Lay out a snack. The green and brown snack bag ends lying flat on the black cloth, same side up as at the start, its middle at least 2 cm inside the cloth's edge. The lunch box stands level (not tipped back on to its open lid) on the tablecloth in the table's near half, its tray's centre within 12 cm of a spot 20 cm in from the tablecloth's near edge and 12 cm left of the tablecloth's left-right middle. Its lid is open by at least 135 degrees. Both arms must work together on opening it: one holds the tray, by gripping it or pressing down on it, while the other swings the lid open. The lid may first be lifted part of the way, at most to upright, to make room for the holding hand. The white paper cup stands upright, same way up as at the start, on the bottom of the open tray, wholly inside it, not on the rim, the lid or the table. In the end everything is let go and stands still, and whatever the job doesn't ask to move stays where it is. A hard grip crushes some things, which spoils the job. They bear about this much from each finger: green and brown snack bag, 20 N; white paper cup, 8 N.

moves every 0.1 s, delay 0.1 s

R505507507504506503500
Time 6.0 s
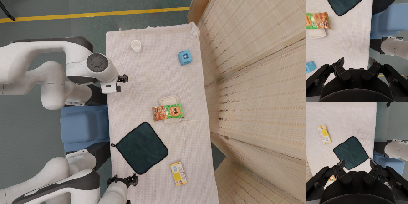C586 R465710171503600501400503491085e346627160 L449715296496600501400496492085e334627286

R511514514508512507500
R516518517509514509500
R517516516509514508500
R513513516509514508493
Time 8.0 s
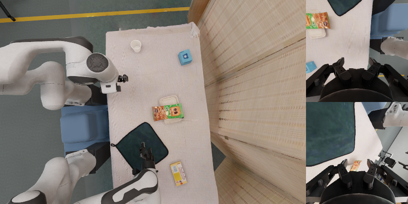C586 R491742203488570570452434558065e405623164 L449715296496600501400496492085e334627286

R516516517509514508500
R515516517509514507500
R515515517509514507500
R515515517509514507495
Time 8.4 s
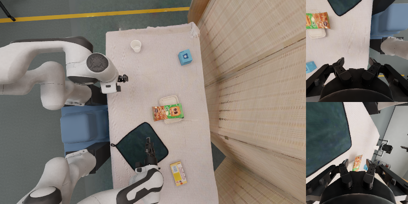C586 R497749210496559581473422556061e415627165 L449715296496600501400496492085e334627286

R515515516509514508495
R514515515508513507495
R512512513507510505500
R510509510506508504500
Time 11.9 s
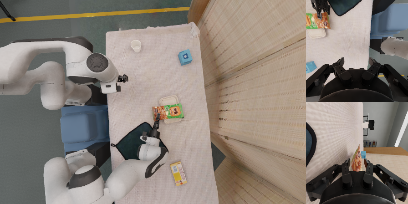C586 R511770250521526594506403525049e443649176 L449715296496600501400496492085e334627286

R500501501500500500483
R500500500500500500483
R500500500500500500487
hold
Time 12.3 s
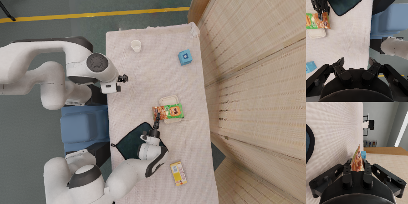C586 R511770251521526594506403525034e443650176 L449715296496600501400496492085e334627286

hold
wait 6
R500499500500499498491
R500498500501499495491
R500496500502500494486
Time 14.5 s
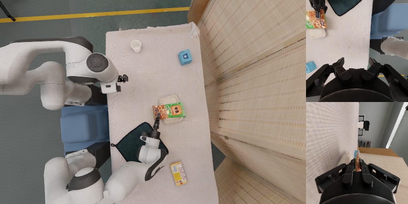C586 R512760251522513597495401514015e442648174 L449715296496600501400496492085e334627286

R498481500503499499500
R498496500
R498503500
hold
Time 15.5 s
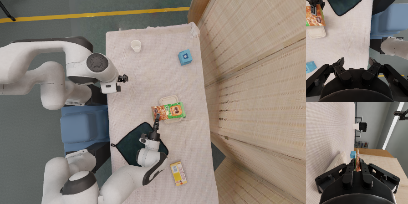C586 R509754248519510598493401512015e439644171 L449715296496600501400496492085e334627286

R480497467498494500500
R481499472497493501500
R481500471497493501500
R481499470497494500500
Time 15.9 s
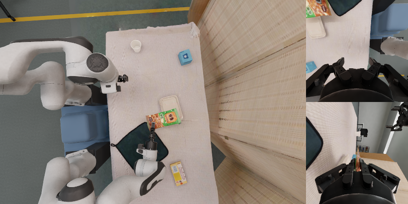C586 R501754234510514599493401515015e436641166 L449715296496600501400496492085e334627286

R481499469498494501500
R480499470498494501500
R482499470497493500500
R481499470497494500500
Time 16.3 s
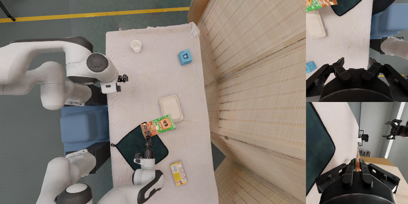C586 R493754221500518598492402518015e433639162 L449715296496600501400496492085e334627286

R481498471497494501500
R480499470498494501500
R481499470498493500500
R482499470498493500500
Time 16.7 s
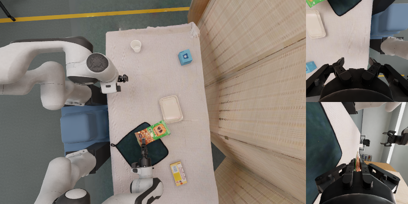C586 R485754208491522597490403521015e431637158 L449715296496600501400496492085e334627286

R482500470497494500500
R482499470497494500500
R481499470497494500500
R482502472497494501500
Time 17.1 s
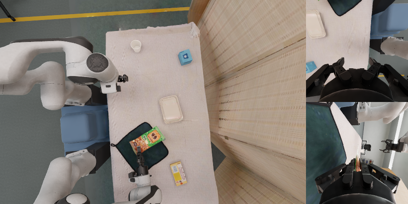C586 R477754195482526595489404524015e429636155 L449715296496600501400496492085e334627286

R485505475497495501500
R489505480497496500500
R492504485498497500500
R494506490497498500500
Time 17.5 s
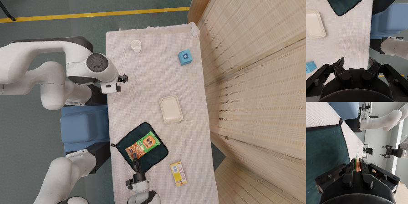C586 R471756185476530592488405528015e428636152 L449715296496600501400496492085e334627286

R496508493497499500500
R496508494
R496507495498500500500
R497506495
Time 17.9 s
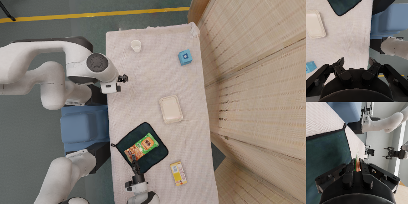C586 R469758182474533591488406531015e428636152 L449715296496600501400496492085e334627286

R498505496498499500500
R497505496
R498506495498500500500
R499504497
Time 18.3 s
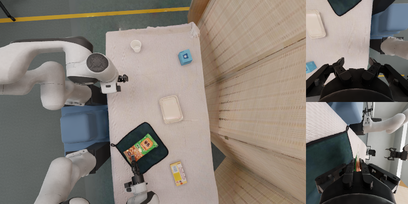C586 R468760180474535590488406533015e429636152 L449715296496600501400496492085e334627286

hold
hold
hold
R497512495496500500500
R494523489493500500500
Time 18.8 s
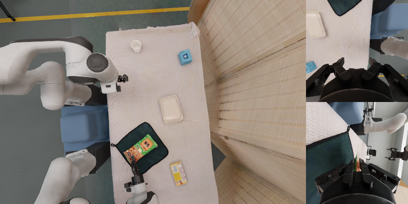C586 R468762179474537589488407535015e429637152 L449715296496600501400496492085e334627286

R494525492495500501514
R498521497498500500514
R502518500499500500525
R502517501500500500517
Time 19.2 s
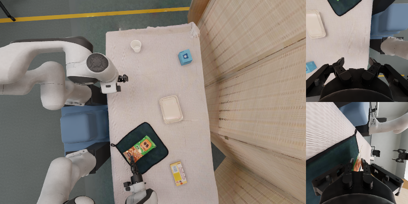C586 R466771177473542587488409541028e432639151 L449715296496600501400496492085e334627286

R505510489501500500514
R509504476500500500507
R511498469
R508498474
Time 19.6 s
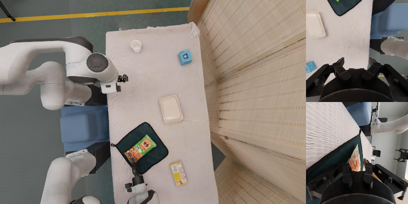C586 R468774171474542587488409541043e436643149 L449715296496600501400496492085e334627286

R505501485
R505488485
R506472480
R505477485
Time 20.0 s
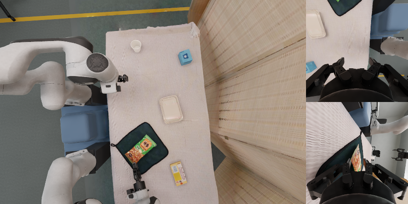C586 R470771163473542587488409540043e436644146 L449715296496600501400496492085e334627286

R501492495
R498507504
R500505502
R502500499
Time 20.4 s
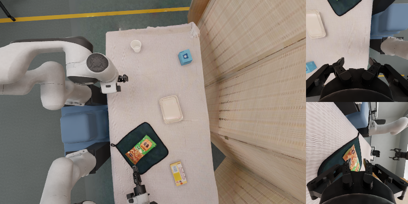C586 R471767161472542586488409540043e434642146 L449715296496600501400496492085e334627286

hold
hold
hold
R511488510501506500500
R522476519501512500500
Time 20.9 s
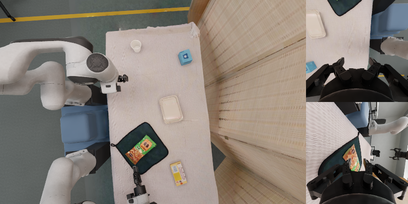C586 R472766161474542587489409540043e433641146 L449715296496600501400496492085e334627286

R524479527501513499500
R520494529500512500500
R518506529501512500500
R520504528501512500494
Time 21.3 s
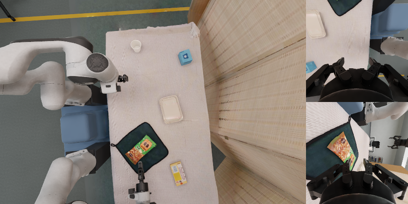C586 R481760172491540591496408540043e428636149 L449715296496600501400496492085e334627286

R522499527500512500494
R521499528500512500500
R520501529500512499500
R520501528501513499500
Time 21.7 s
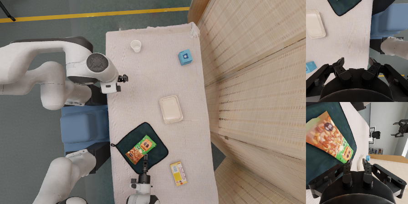C586 R491761184507539592503408539037e427635153 L449715296496600501400496492085e334627286

R520500527501512500500
R520500527501512500500
R521500527500512500500
R520500527500513500500
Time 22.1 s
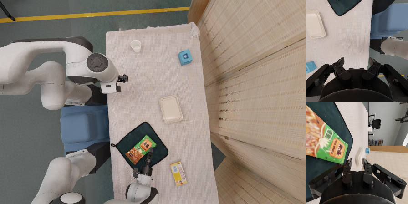C586 R500761195524537590510407536037e427634158 L449715296496600501400496492085e334627286

R520500528500512500494
R521501528501512499494
R520501525501511499500
R512502515500507500500
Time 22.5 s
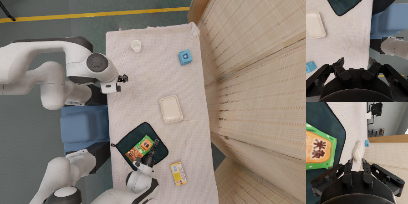C586 R508761207540536584516407533031e427634162 L449715296496600501400496492085e334627286

R509504511500503500500
R510505511
R510507514500502500500
R508507512
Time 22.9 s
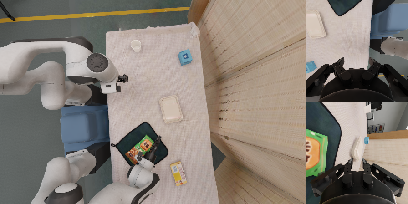C586 R512762213544536582518407531031e429635165 L449715296496600501400496492085e334627286

R506503507
R505503505500501499500
R505504505
R503504507
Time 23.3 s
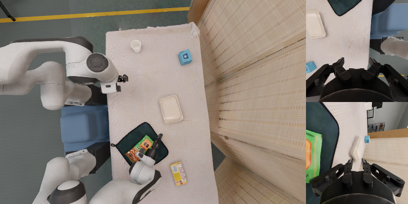C586 R515763216545536582518407531031e431637166 L449715296496600501400496492085e334627286

R505503506500501500500
R505502505
R502502503
hold
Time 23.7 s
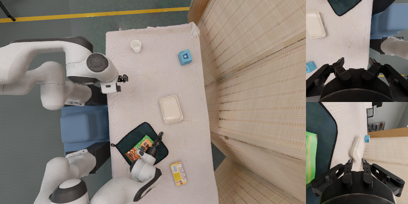C586 R516764218546535581518406530031e432638167 L449715296496600501400496492085e334627286

hold
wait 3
R505508509
R508516517
R511522523
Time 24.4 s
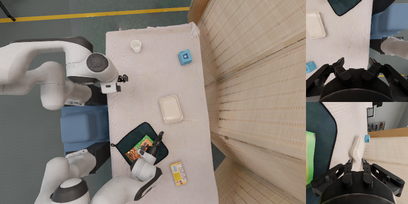C586 R517766220546535581518406530031e433639168 L449715296496600501400496492085e334627286

R510519520
R507509510
R505506510
R506506511499499500500
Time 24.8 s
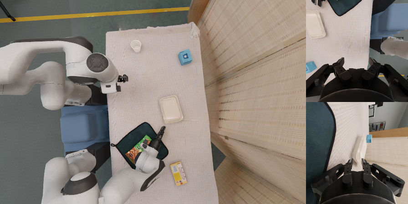C586 R520773227546535581518407531031e439645171 L449715296496600501400496492085e334627286

R506507513
R506505510
R504501507
R504500507
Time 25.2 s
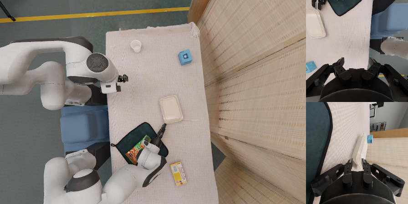C586 R522775232546536581518407532031e441647173 L449715296496600501400496492085e334627286

R503501506
R503502505
R503502505
R503502507
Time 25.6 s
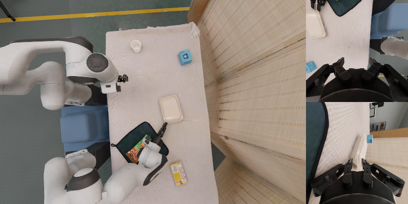C586 R524774234546536581517407531031e442648174 L449715296496600501400496492085e334627286

R502501506
R501500503500500500469
R501500500501500500469
R500500500501500500473
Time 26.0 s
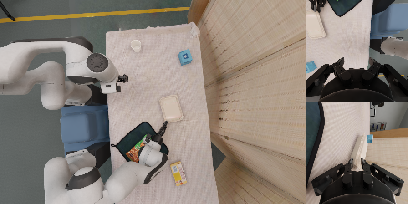C586 R525775235546536581518407532023e442649174 L449715296496600501400496492085e334627286

R500500500500500500482
R500500500500500500491
hold
hold
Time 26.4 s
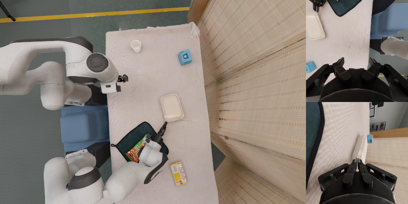C586 R525775235546536581518407531004e442649174 L449715296496600501400496492085e334627286

hold
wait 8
R501491500498500507496 L507504499497493499500
R502483500496500514496 L515508498495485498500
R504476502494499516497 L520512498494483498493
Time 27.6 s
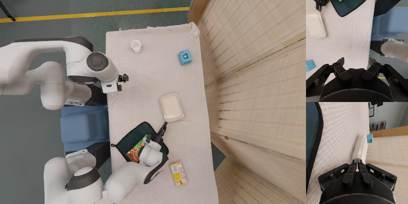C586 R525773235544540581524408532004e441647175 L451715295497600498401497484085e335627286

R504478503495499516497 L520511497494484498493
R504484502496499517497 L518509496494484497492
R507484500495499516497 L517509497494483497500
R509481502495499516497 L518511497494483497493
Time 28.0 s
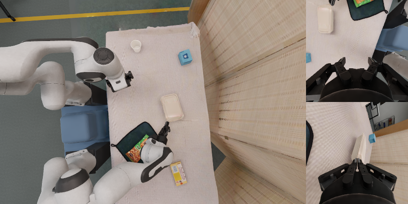C586 R527764236532554578545419537003e435641176 L459720294503599489408498460076e343624286

R508482503495499516497 L519511497494483498500
R510484502495499516497 L518510498495483498494
R511484502495500516497 L518509498495484497500
R513484503495499516497 L518510497494484497494
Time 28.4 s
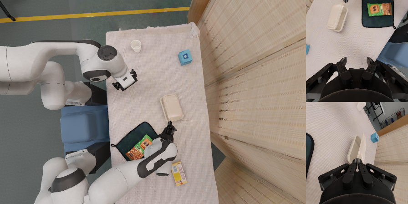C586 R530756237517565574563435542003e433640177 L466724293510598482422496438068e349622286

R514485503495499516497 L518512496494483498500
R509494501497499509497 L519511497494483498494
R504500500 L519510497494484497500
R498504500 L518509497494484497494
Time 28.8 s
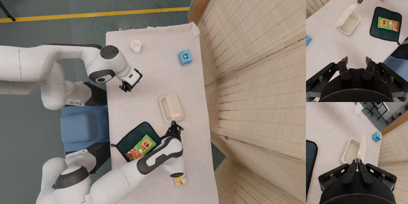C586 R534751238505570571572448546003e434641178 L474728292519595477440492420061e355621286

L518511496495483497500
L518511495495483497494
L518511496494483497500
L518510497494484497494
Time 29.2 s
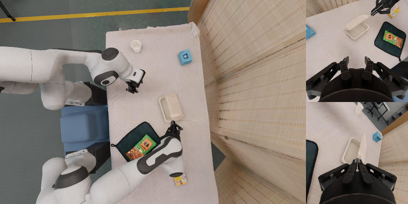C586 R534752238505570571572448546003e434641178 L481732291529592475462487408054e362620287

L519510497494484497500
L519510496494483498494
L519510497494483498500
L519510497495483497494
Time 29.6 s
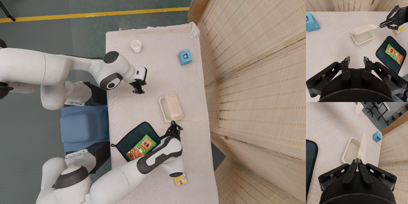C586 R534752238505570571572448546003e434641178 L489736290538589475486479403047e370619288

L520510496495484497500
L519512496495484497494
Re499500506 L521511497494483497500
Re499500506 L523518496495485497494
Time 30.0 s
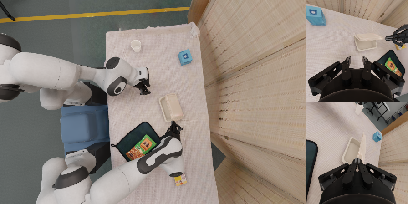C586 R534752238506570571572448546003e434641178 L496740289547585479510471405039e380620287

L524523494496489498500
L521521496497492499500
L516516497499496499500
L511512498
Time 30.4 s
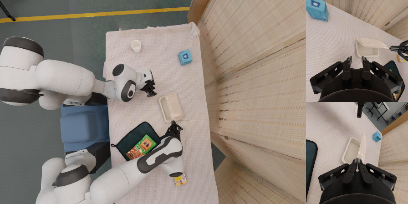C586 R534752238506570571572448546003e434641179 L505749287552583482523466409035e395624285

L509514497
L509513498
L507509498
L505506498
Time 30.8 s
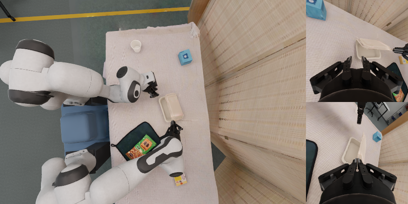C586 R534752238505570571572448546003e434641179 L508754286553583482523466409035e401626285

L504506499
L505506499
L505507499
L505507499
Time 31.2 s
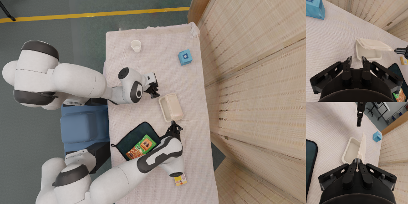C586 R534752238505570571572448546003e434641179 L510756286553583482523466409035e404627284

L503504499
hold
hold
hold
